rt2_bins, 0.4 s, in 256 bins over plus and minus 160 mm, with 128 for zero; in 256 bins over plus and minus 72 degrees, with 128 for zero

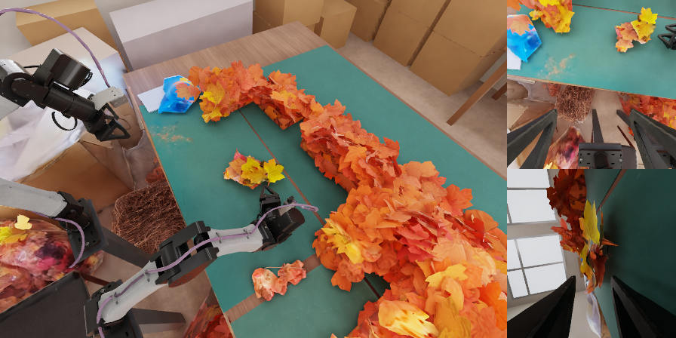R 585 -109 63, 41 88 -22, -13 -19 -97, 43. L 281 222 319, 48 0 -88, 3 -100 1, 90. Camera 323 -406 838, 31 44 -84, 81 -58 0

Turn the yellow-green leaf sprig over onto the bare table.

0 129 128 128 128 129 128 133 128 128 128 128 128 128 0
